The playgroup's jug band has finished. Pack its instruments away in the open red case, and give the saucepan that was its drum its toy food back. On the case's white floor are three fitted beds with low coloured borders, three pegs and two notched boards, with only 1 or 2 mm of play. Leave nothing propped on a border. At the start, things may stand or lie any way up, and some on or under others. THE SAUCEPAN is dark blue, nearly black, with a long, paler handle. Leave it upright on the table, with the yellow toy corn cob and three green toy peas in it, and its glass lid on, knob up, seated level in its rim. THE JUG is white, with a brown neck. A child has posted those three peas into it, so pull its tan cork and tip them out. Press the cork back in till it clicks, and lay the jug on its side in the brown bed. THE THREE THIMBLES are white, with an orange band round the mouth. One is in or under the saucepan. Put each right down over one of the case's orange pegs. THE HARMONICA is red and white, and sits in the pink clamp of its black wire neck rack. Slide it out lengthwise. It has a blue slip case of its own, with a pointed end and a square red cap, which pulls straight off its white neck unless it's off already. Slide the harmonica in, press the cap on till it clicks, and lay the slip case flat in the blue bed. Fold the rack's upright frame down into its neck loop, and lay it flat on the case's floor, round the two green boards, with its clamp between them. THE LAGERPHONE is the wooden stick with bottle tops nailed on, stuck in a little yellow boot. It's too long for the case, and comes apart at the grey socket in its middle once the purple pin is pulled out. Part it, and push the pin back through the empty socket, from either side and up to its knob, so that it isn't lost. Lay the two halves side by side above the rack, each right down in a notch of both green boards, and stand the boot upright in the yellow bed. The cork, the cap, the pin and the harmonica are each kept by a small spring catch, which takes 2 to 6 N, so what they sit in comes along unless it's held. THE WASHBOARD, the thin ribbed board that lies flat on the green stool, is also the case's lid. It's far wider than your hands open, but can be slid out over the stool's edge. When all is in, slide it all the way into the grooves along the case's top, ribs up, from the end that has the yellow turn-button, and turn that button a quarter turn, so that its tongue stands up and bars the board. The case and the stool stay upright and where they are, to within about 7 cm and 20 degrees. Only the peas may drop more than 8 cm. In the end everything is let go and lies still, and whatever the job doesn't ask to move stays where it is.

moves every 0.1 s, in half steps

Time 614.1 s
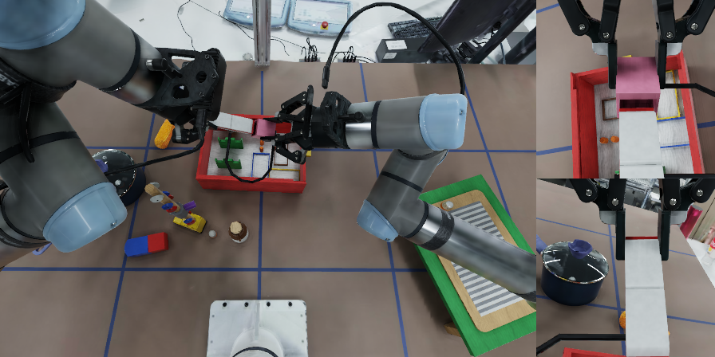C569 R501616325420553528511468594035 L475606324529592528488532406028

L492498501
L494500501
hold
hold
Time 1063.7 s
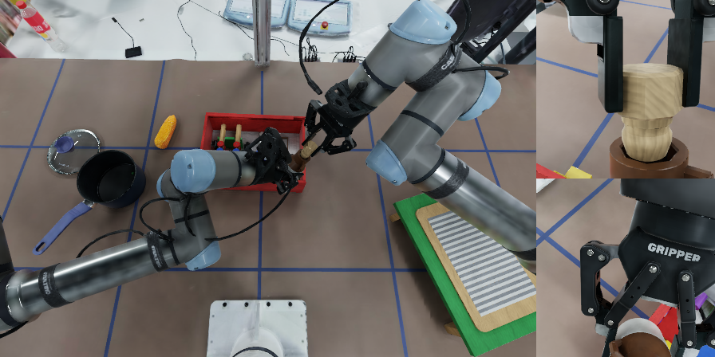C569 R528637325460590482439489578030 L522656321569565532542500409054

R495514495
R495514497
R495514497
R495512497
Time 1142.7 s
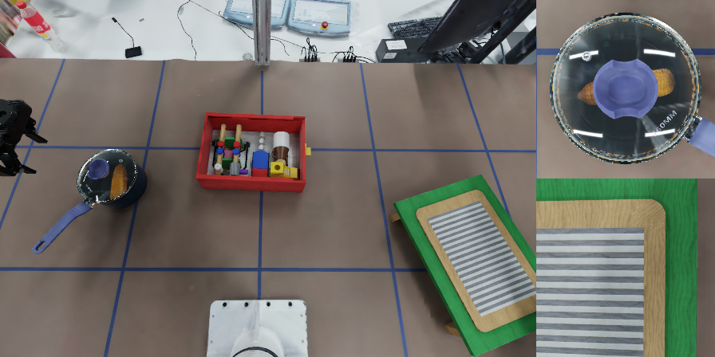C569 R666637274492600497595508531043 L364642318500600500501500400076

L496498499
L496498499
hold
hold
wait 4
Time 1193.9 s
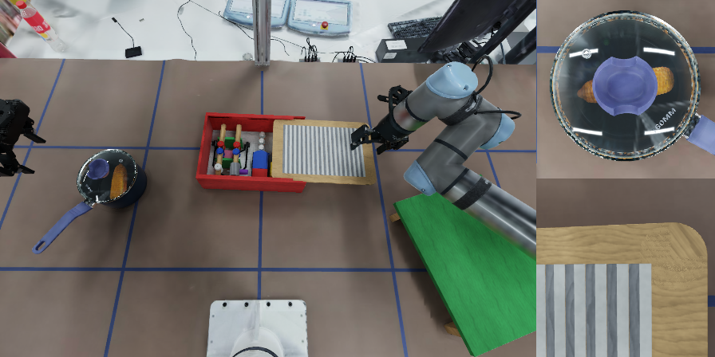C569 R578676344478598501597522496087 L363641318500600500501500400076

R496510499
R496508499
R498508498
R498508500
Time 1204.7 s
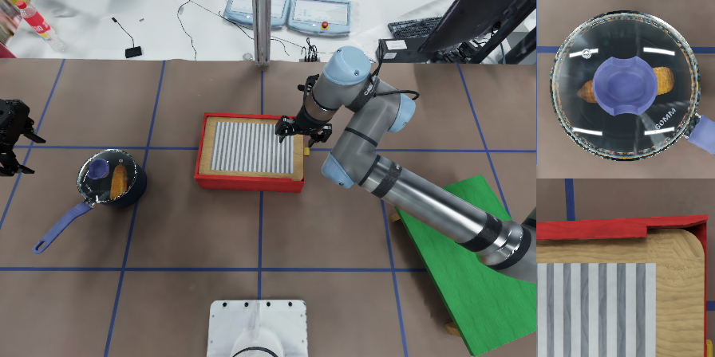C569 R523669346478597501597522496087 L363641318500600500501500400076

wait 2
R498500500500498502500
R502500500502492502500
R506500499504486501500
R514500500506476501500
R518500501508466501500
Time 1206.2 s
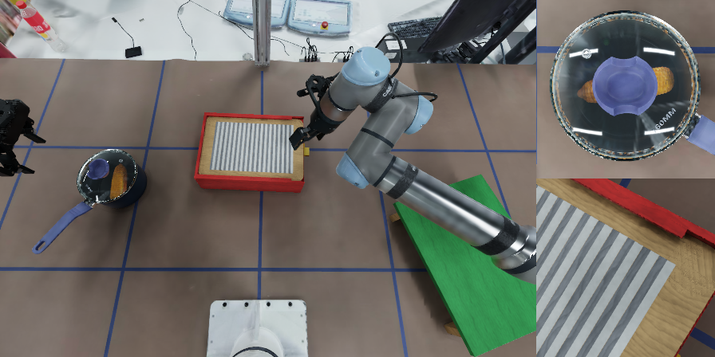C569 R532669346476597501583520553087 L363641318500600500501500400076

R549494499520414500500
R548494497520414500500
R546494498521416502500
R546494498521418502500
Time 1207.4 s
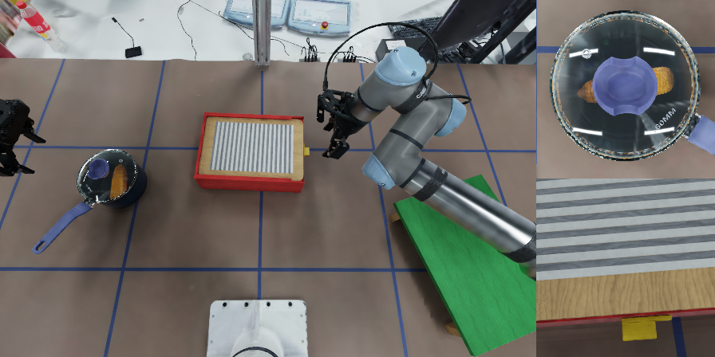C569 R546668345474597501510502600087 L363641318500600500501500400076

R510498498506482501500
R506498499504490499500
hold
hold
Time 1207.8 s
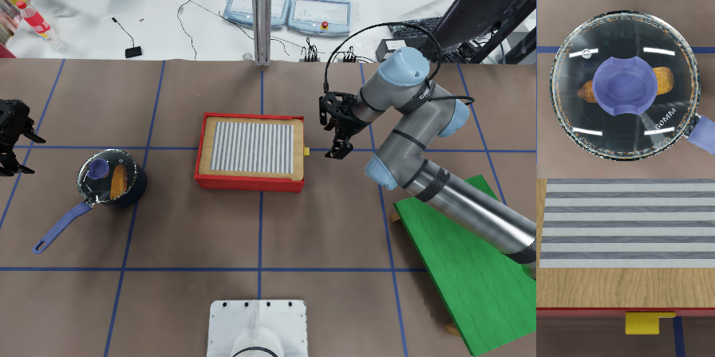C569 R547667345474597501504500600087 L363641318500600500501500400076

hold
hold
hold
hold
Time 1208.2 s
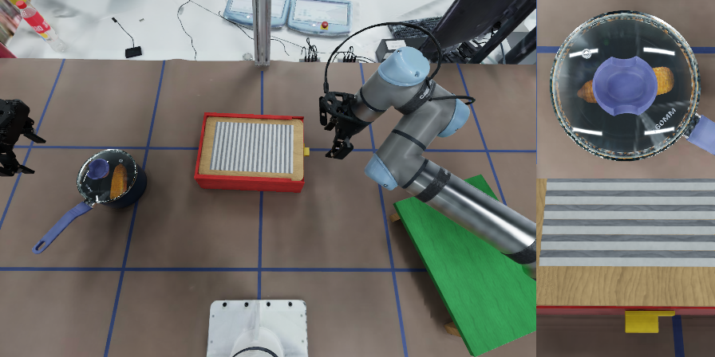C569 R547667345475597501504500600087 L363641318500600500501500400076

R490508500498500500460
R480514502498500500460
R470522501498500502460
R462526501
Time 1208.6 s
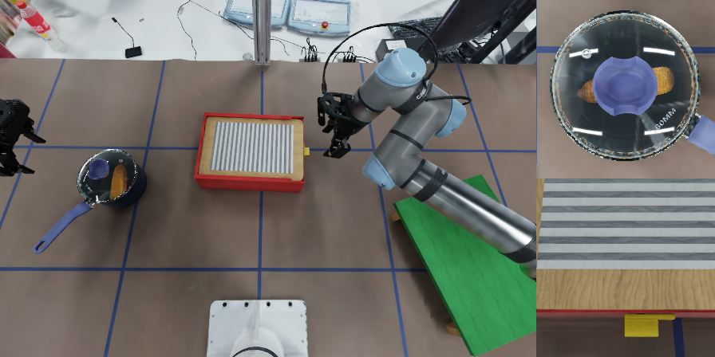C569 R546669346475597501504500600069 L363641318500600500501500400076

R465522500500500502469
R467524500500500500484
R469526499
R471528499
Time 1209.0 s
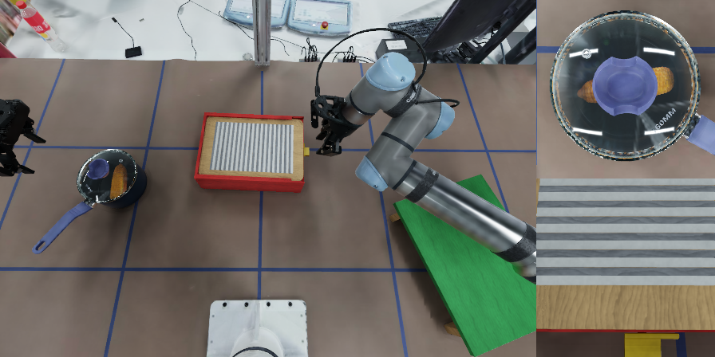C569 R542672346474597501504500600046 L363641318500600500501500400076

R471528499
R476524500
R480524500
R484522499
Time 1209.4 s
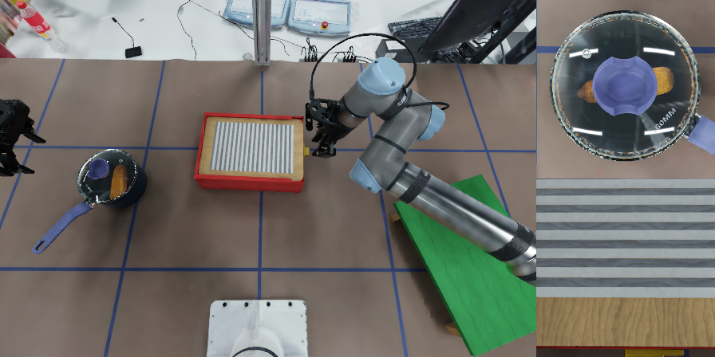C569 R540675346475597501504500600046 L363641318500600500501500400076

R486522499
R488522500
R488520500
R490518500
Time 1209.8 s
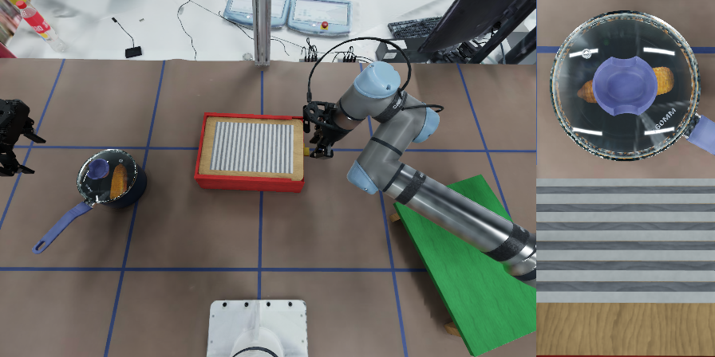C569 R539677346475597501504500600046 L363641318500600500501500400076

R490516500
R492514499
R492514499
R494512499
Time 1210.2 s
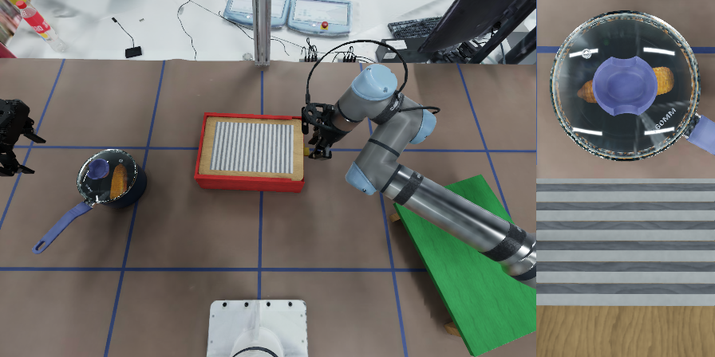C569 R538679346475597501504500600046 L363641318500600500501500400076

R494512499
R494510499
R494510499
R494510499
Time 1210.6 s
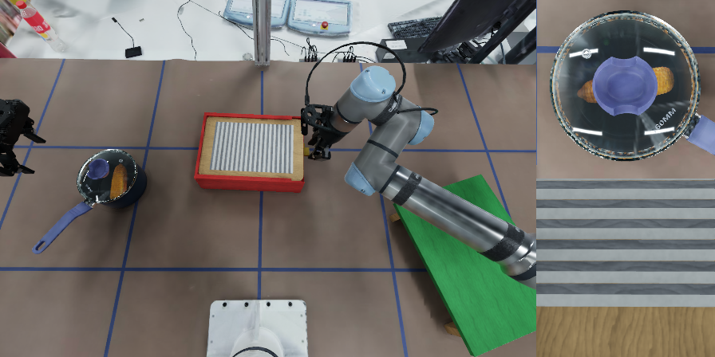C569 R538680346475597501504500600046 L363641318500600500501500400076

R494510499
R494510499
R494508499
R494508499
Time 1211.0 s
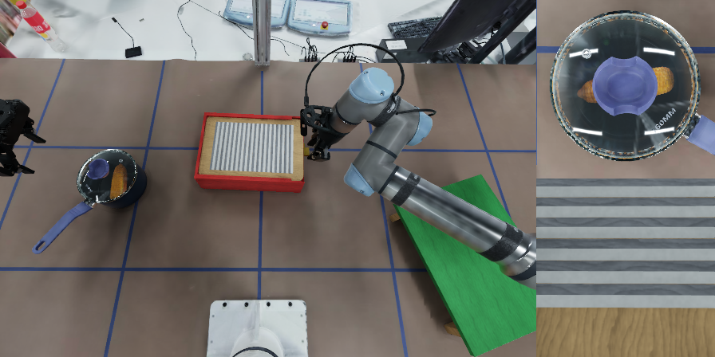C569 R538681346475597501504500600046 L363641318500600500501500400076

R494508499
R494508499
R494508499
R494508499
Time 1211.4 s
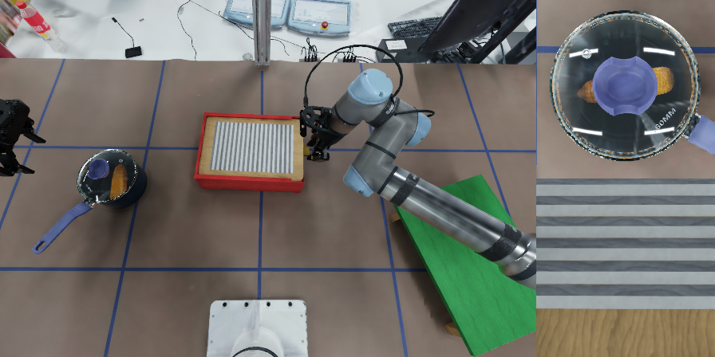C569 R537682346475597501504500600046 L363641318500600500501500400076

R494506499
R494504499
R494502499
R496502499
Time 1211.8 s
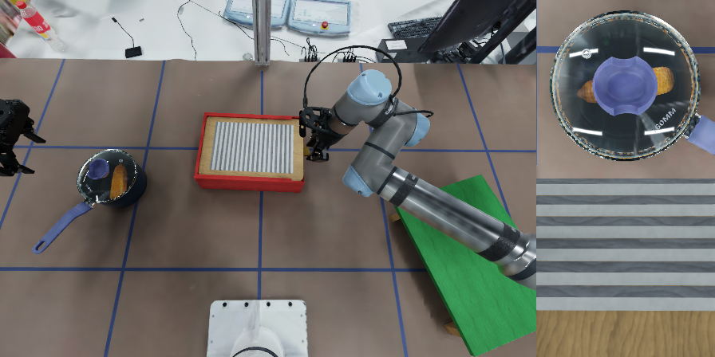C569 R537682346475597501504500600046 L363641318500600500501500400076

R496502499
hold
hold
hold
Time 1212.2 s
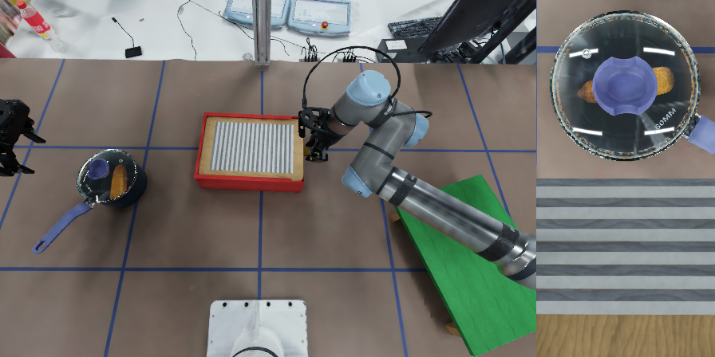C569 R536683346474597501504500600046 L363641318500600500501500400076

R500498500500500500460
R500498500500500500460
R502498500500500500460
hold
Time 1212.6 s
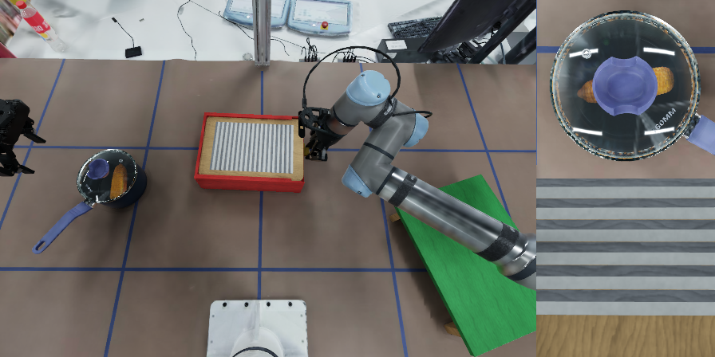C569 R536683346474597501504500600032 L363641318500600500501500400076

R502498500500500500464
R502498500500500500471
R500498500500500500471
R500500500504500501471
R500500502506500501490
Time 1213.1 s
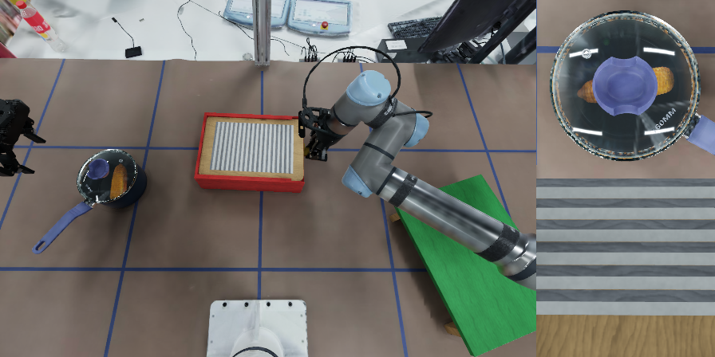C569 R537683346474597501504500600029 L363641318500600500501500400076

R500500502512500500490
R498500502516500499490
R498500502522500500490
R498500502526500499490
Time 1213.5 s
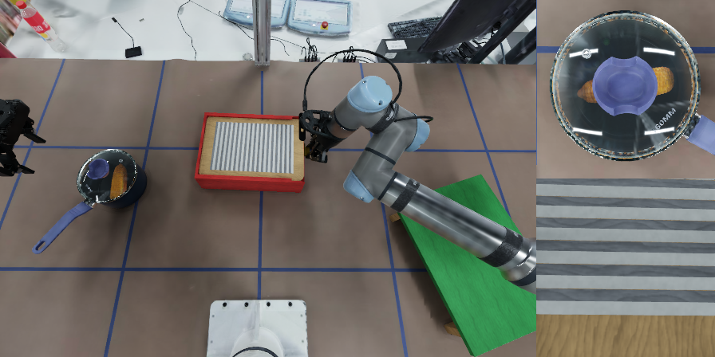C569 R537683346474596507504494600029 L363641318500600500501500400076

R498500502532500498490
R498500502534500498490
R498500502536500500490
R498500502538500499490
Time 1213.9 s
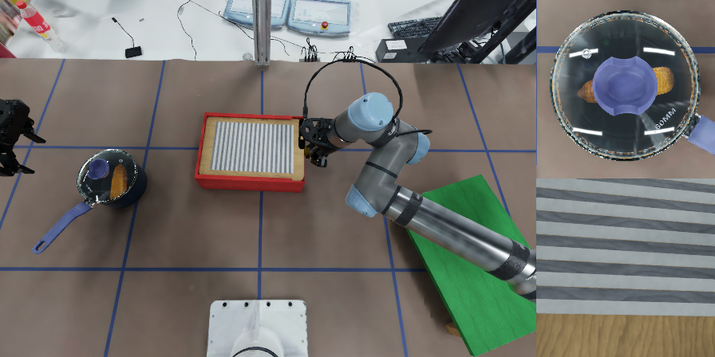C569 R537683346475595520503480598029 L363641318500600500501500400076

R498498502538500499490
R498498502540500499490
R498498502540500499490
R498498502540500499490
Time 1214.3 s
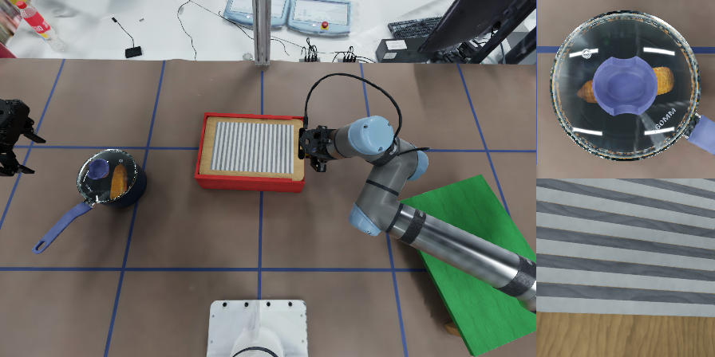C569 R537683346475591534503466594029 L363641318500600500501500400076

R498498502538500499490
R498498502538500499490
R498498502538500499490
R498498502538500499490
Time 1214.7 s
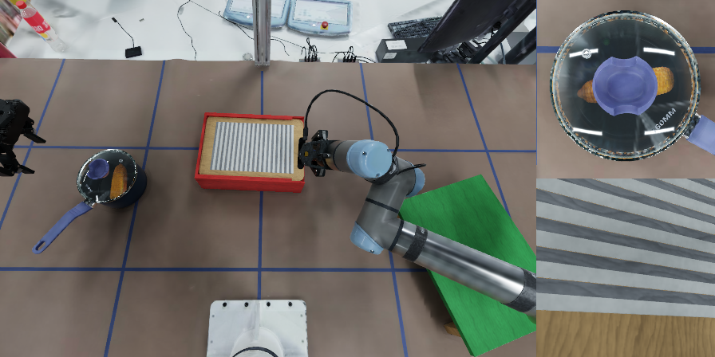C569 R537682347476584548503451587029 L363641318500600500501500400076

R498498502540500499490
R498498502540500499490
R498498502540500499490
R498498502540500499490
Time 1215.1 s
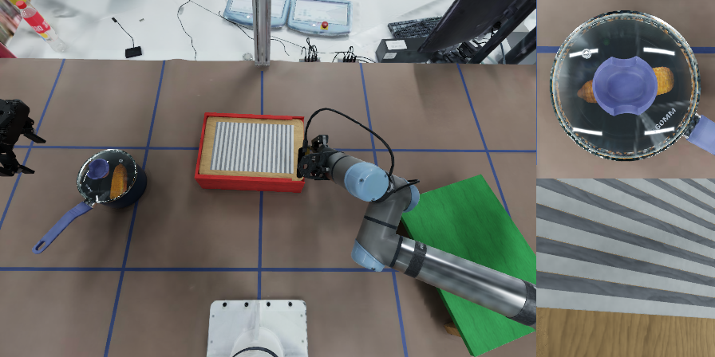C569 R537682347476575561503437578029 L363641318500600500501500400076

R498498502538500499490
R498498502538500499490
R498498502538500499490
R498498502540500499490
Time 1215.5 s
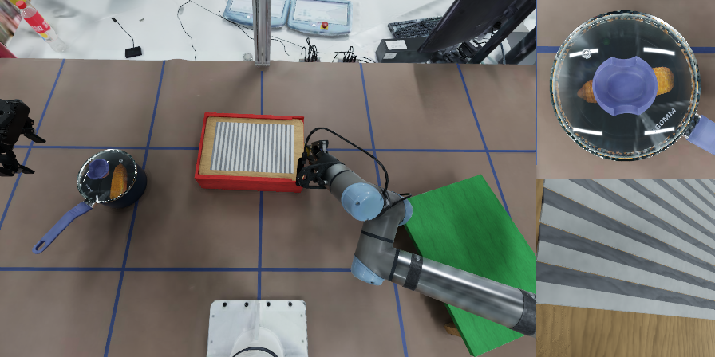C569 R537682347477563574502424565029 L363641318500600500501500400076

R498496502538500499490
R498496500538500499490
R498498500532500498490
R498498500528500499490
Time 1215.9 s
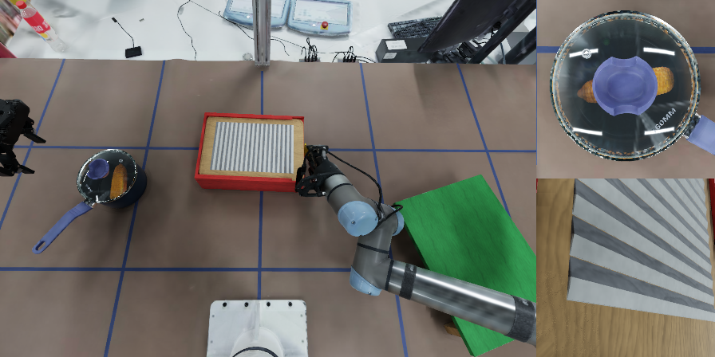C569 R537681348477551583502415553029 L363641318500600500501500400076

R498498500520500498490
R498500500512500500490
R498500500506500499490
hold
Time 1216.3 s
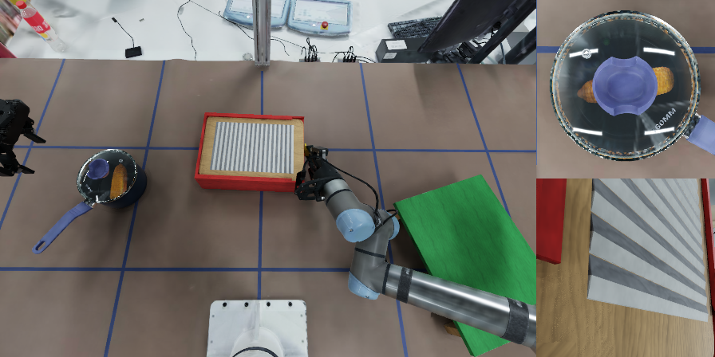C569 R537681348477546586502412547029 L363641318500600500501500400076

hold
hold
R498500500500500500517
R498500500500500500517
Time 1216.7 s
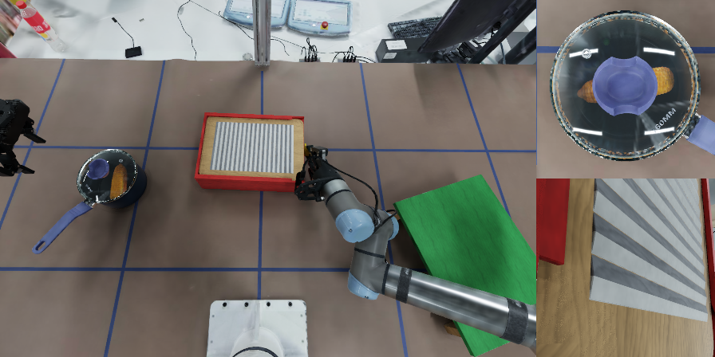C569 R537681348477545586501412547029 L363641318500600500501500400076

R498500498500500500517
R498500498500500500517
R498500498500500500516
hold
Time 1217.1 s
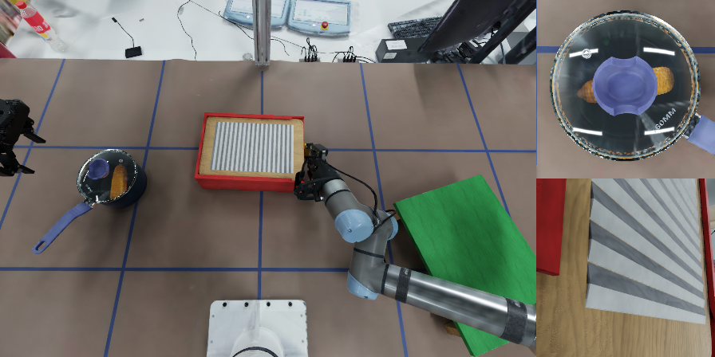C569 R536681348477545586501412547046 L363641318500600500501500400076

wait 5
R502502500492500501500
R502502500484500501500
R502502500470500501500
R503500504456502502500
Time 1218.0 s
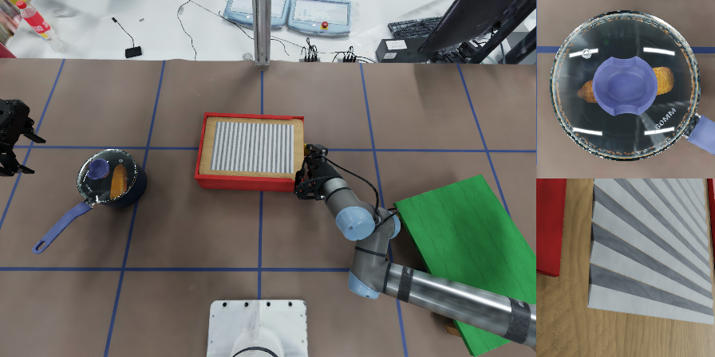C569 R536682347477551583501415552045 L363641318500600500501500400076

R502500502445502502500
R502500502440502503500
R504500499438502503500
R504500497436500503500
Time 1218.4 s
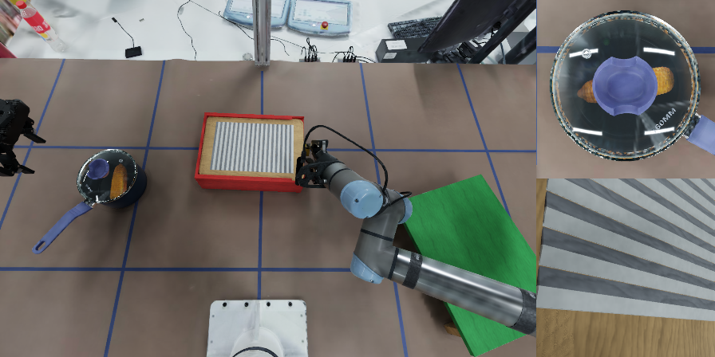C569 R536683347477569569502430571045 L363641318500600500501500400076

R502498498434500504500
R500496498434500504500
R500496498434500504500
R500494498434502504500
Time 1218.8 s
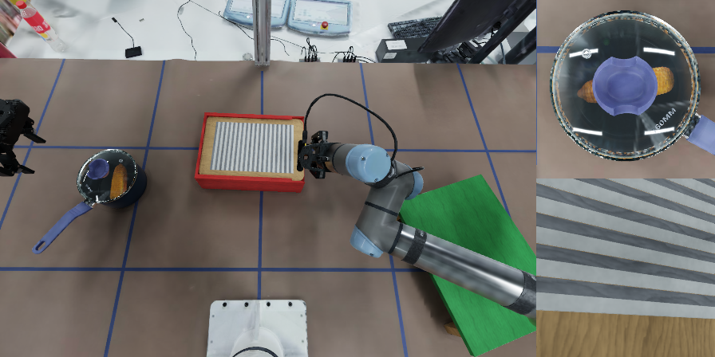C569 R536683346476585547503452588045 L363641318500600500501500400076

R500494498434502504500
R500496498433502502500
R500494498433500502500
R500494498433500502500
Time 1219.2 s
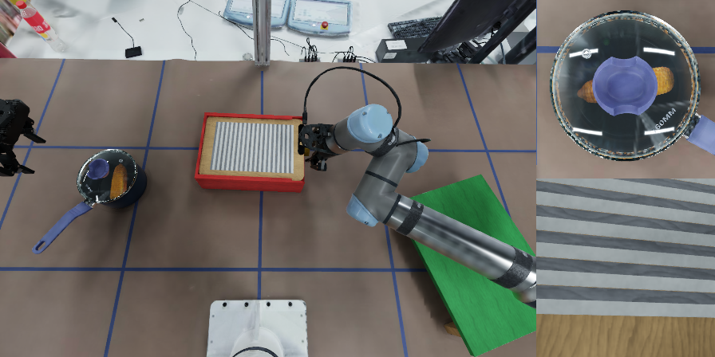C569 R536683346475594522503478598045 L363641318500600500501500400076

R500494500434500504500
R500494500434500504500
R500492500434502504500
R498492500434502504500
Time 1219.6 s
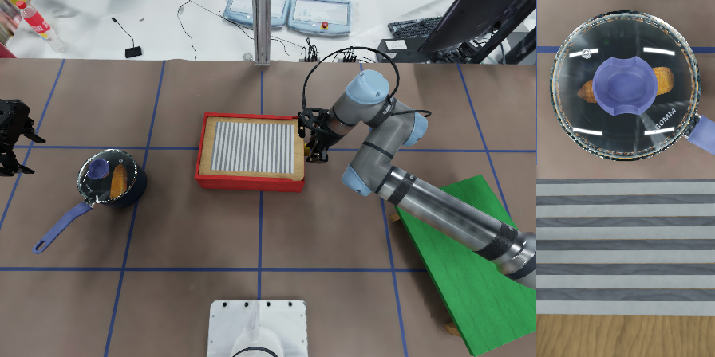C569 R537684345474597495503506600045 L363641318500600500501500400076

R498490500434502504500
R498490500434500504500
R498490500438500503500
R498490502444500504500
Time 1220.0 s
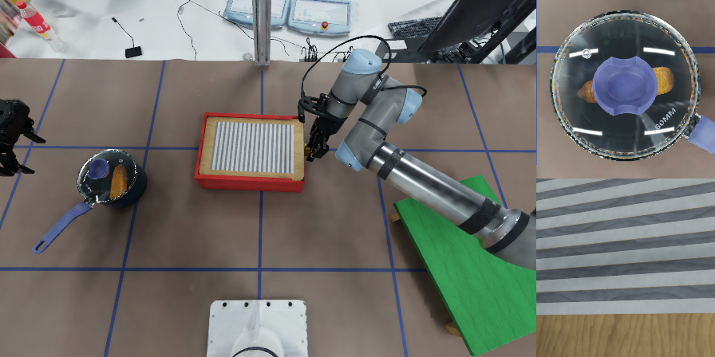C569 R537684344474591468503534594045 L363641318500600500501500400076

R497490505460502503500
R497492505474502503500
R497494507486502502500
R499494506492500501500
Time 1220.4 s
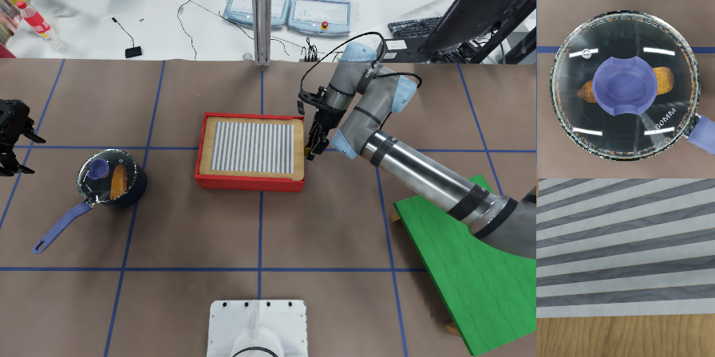C569 R537683344473586456503546589045 L363641318500600500501500400076

R499496506
R499496504
R501496504
R501496504
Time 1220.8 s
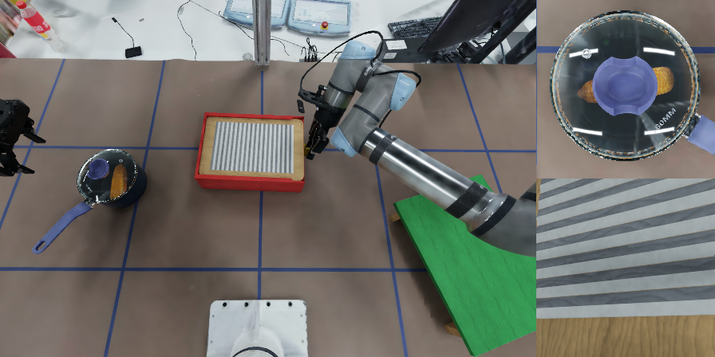C569 R536683344473585455503548588045 L363641318500600500501500400076

hold
hold
hold
hold
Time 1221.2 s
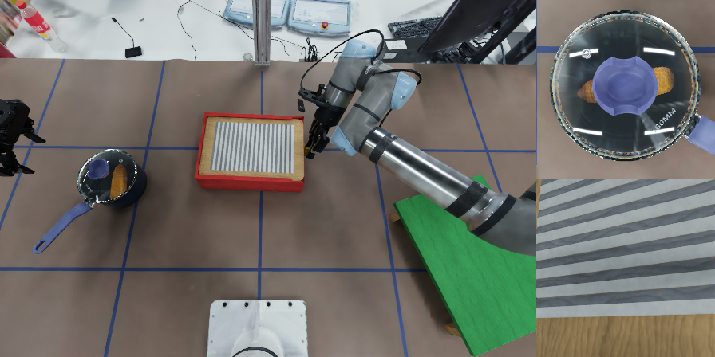C569 R537682345473585455503547588045 L363641318500600500501500400076

R500502498502500500460
R500500498502500500460
R500502498500500500460
R502502498
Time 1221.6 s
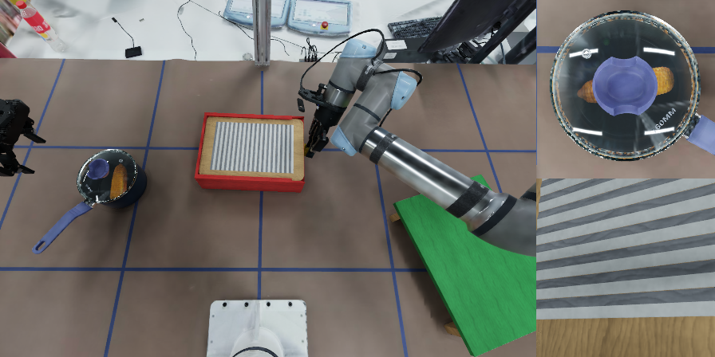C569 R536682345473585456503547588028 L363641318500600500501500400076

R502504498500500500464
R502502498500500500479
R500502498500500500488
R500502498500500500488
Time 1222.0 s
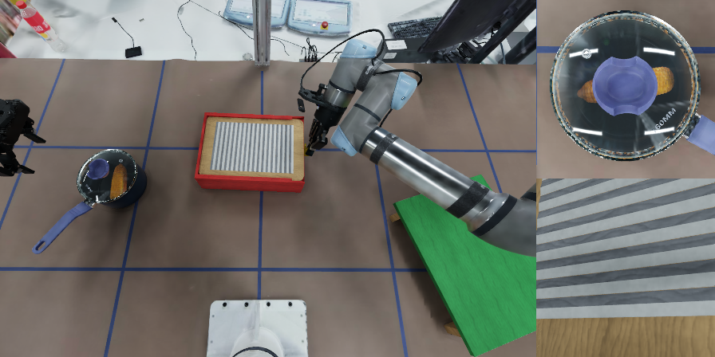C569 R536682345472585456503547588011 L363641318500600500501500400076

R500502498500500500488
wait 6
R500502498502500500490
R500504498504500499490
R500504498510500498490
R500504498514500500490
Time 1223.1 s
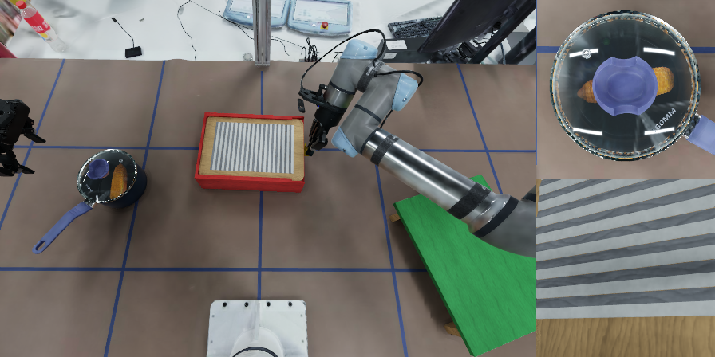C569 R536682345472586458503545589011 L363641318500600500501500400076

R500504500522500498490
R500504500526500499490
R500504500532500498490
R500504500534500498490
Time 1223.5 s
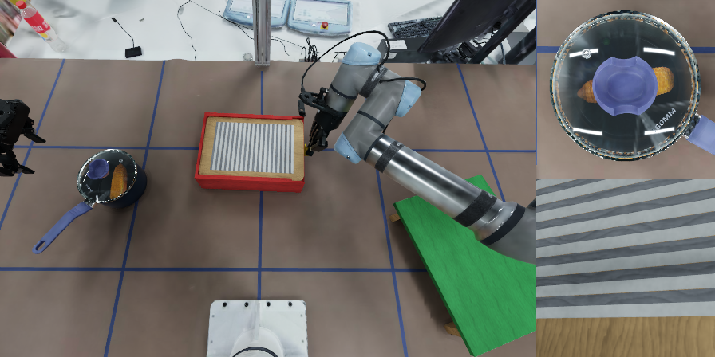C569 R536682345473590467503535594011 L363641318500600500501500400076

R500504500536500498490
R500504502538500497490
R500504502538500497490
R500504502538500499490
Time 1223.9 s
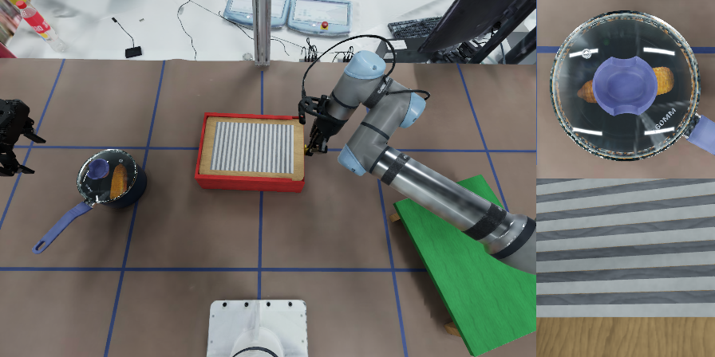C569 R536682345473595481503520598011 L363641318500600500501500400076

R500504502538500499490
R500504502538500499490
R500504502532502498490
R500504502528502499490
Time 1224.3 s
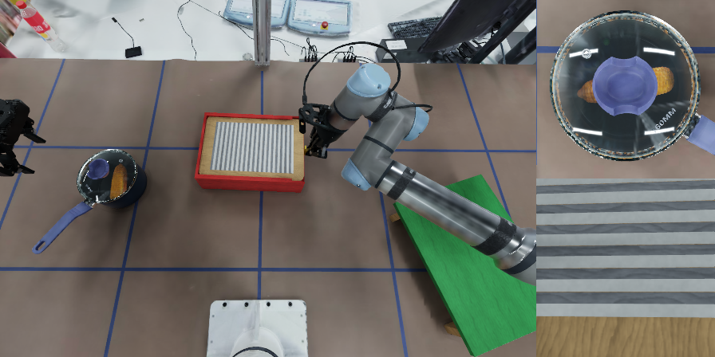C569 R536682346474596496503505600011 L363641318500600500501500400076

R500504500518502499490
R500504500512500498490
R500504500506500499490
hold
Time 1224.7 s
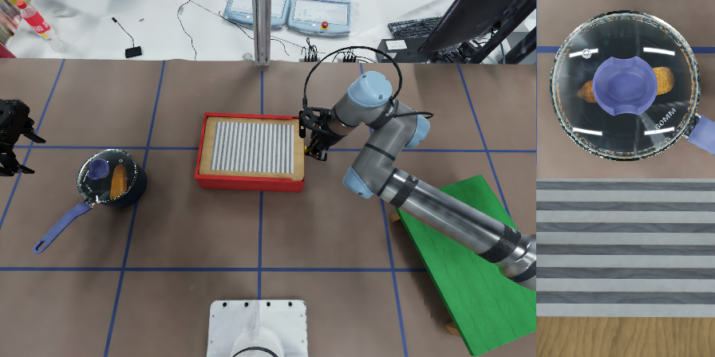C569 R536682346474596502504499600011 L363641318500600500501500400076

hold
hold
hold
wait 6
R500502500500500500518
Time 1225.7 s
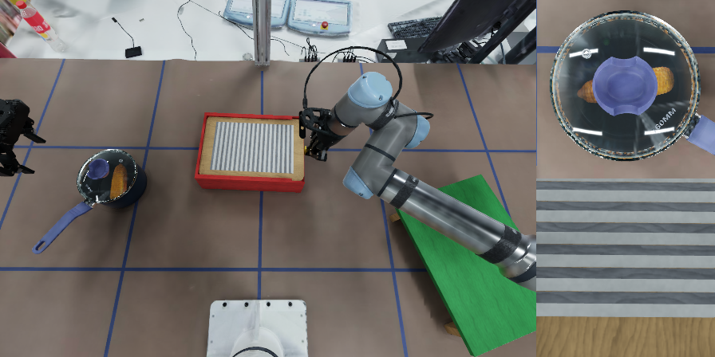C569 R536682346474596503504498600011 L363641318500600500501500400076

R500502500500500500518
R500502500500500500518
R500502500500500498518
R504490499500500498515
